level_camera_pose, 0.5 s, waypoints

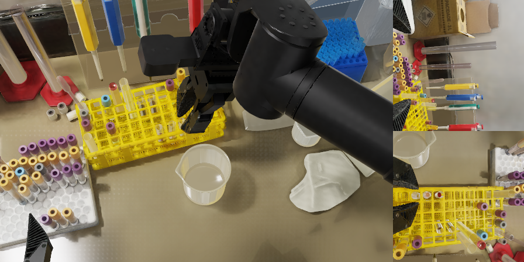R -20 751 369, -33 94 -8, -25 0 97, 22. L -262 614 179, -4 23 97, 100 4 3, 95. Camera 833, 0 91 42, 100 0 0
R495688342467594492475500597022 L435653295496523597600504503095

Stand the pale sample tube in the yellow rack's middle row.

R495688342467594492475500597004
